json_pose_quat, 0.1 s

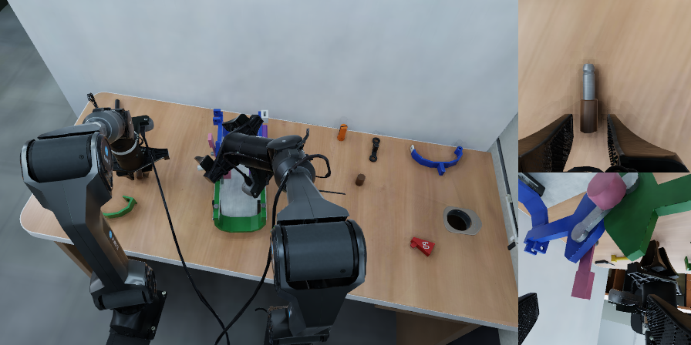R 312 70 164, 43 72 -55, -90 40 -18, 90. L 297 268 23, 15 7 -99, 42 -91 0, 30. Camera -178 -117 807, 56 11 -82, 20 -98 1
{"right": {"position": [0.312, 0.070, 0.164], "rotation": [0.436, -0.514, 0.714, 0.190], "gripper": 0.090}, "left": {"position": [0.297, 0.268, 0.023], "rotation": [0.018, -0.973, -0.216, -0.083], "gripper": 0.030}}

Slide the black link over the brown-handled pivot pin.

{"right": {"position": [0.313, 0.070, 0.163], "gripper": 0.091}, "left": {"position": [0.299, 0.270, 0.016], "rotation": [0.019, -0.972, -0.216, -0.090]}}
